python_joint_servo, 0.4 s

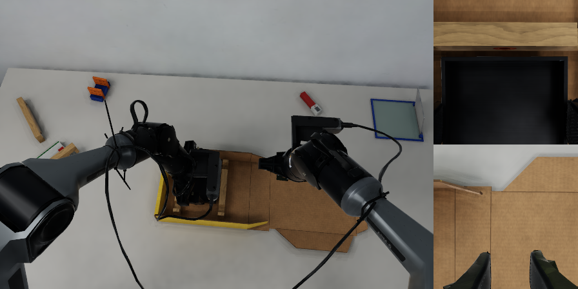R joints 29 90 -60 -13 47 36, 320 -163 133, 33 1 -95, 1 -100 -1, 25. L joints -30 116 -73 -27 43 78, 312 26 33, -2 -34 -94, -100 2 1, 78. Camera 14 -31 821, 45 3 -89, 6 -100 0
right.servo_j([0.503, 1.569, -1.050, -0.226, 0.821, 0.627])
right.gripper.move(0.025)
left.servo_j([-0.532, 2.029, -1.279, -0.477, 0.757, 1.362])
left.gripper.move(0.078)

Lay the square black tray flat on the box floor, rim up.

right.gripper.move(0.026)
left.servo_j([-0.534, 2.043, -1.272, -0.483, 0.739, 1.365])
left.gripper.move(0.067)
